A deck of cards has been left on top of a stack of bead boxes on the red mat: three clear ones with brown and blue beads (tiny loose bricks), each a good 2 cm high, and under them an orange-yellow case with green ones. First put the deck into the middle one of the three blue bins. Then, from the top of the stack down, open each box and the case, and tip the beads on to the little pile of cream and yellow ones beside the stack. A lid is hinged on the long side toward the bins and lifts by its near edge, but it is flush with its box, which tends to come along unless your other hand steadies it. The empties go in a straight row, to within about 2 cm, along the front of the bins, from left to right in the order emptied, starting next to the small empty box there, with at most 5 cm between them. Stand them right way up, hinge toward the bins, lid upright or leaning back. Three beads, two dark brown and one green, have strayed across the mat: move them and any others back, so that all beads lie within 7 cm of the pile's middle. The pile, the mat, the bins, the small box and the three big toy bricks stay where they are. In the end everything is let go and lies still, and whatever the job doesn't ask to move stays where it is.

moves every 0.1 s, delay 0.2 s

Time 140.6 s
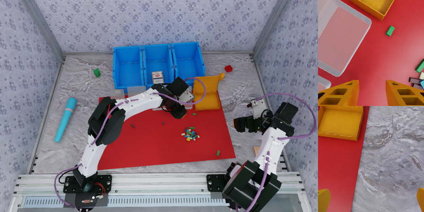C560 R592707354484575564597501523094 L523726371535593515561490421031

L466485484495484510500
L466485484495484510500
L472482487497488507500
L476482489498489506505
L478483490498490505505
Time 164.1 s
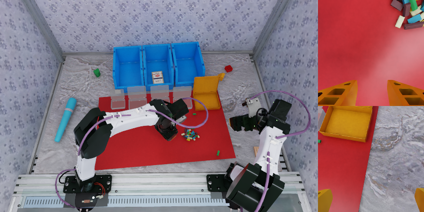C560 R582708357478578558595504530086 L504723345514598512566499425033

R481515516490513495492 L467477518510503487500
R481516518490513495491 L467478517510504487500
R482514521491514494491 L467479515510504487500
R482509524493513494492 L469480513509505487500
R481504528495513494491 L469480513509505487500
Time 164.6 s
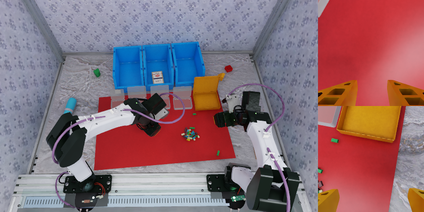C560 R568715359481587546596506528071 L488720350519596519568501426033

R479504529496513494491 L468481512509506487500
R478505527496512494493 L469482511509506487500
R477507526495511494491 L468483511509506487500
R476509527495511494491 L469483511510507487500
R477510525495510494492 L470484510510507488500
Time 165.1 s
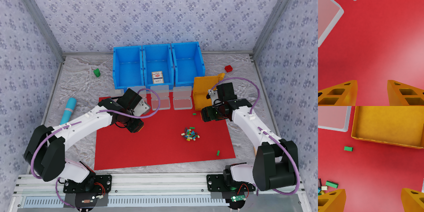C560 R555719366486592536597506523057 L471717354526594524569499428033

R478516521494510494491 L470484509511508488500
R480520519493510493491 L470484509511508488500
R481522517492509493493 L470485509511508488500
R491515511495507494500 L470485509512509488500
R501508505497506494500 L470486508512510489500
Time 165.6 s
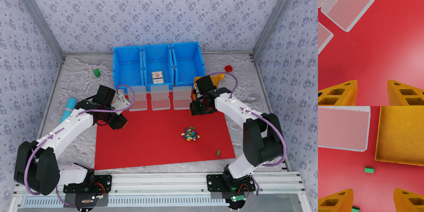C560 R542725374490596528598506517042 L454714359532590529571497430033

R507503502499505494500 L472486506512510489500
R508502502499504494500 L472486505512510490500
R507502502499504494500 L471486503512510490500
R507502502499503494500 L472488502511510490500
R506503501499503495500 L472488503510510490500
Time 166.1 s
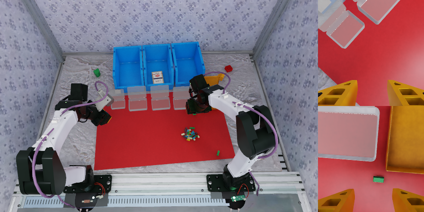C560 R541726375491596527599506514041 L437712364539585537572497430033

R505504498499501496500 L473488505510510490500
R503503498499501497500 L474484507511509491500
R502502498 L485482506512509493500
R500501499 L490483504511509493500
L492484503510508493500
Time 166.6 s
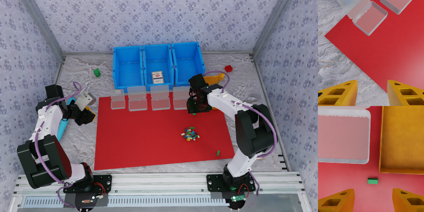C560 R542727375496596526599501512041 L421712366544580540571496430033

L489485504509506493500
L491485504509505494500
L495485503509505494500
L497486502508505494500
L497486502508504494500
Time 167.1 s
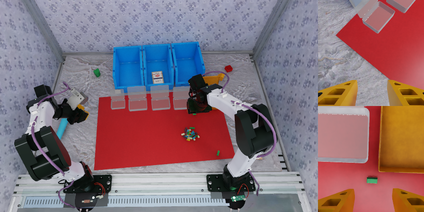C560 R542727375497596526599500511041 L416711367548578542568497427033

L497487502507504494500
L497486502507503494500
L498486502507503494500
L501486502507503495500
L504487501507503495500
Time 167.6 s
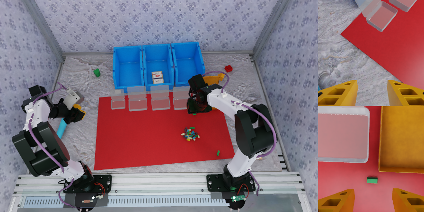C560 R542727375497596526599500512041 L412711368549576542568497426033

L505487501507502495500
L505487501506502495500
L504487501506502495500
L504489500506502496500
L504490501505501497500
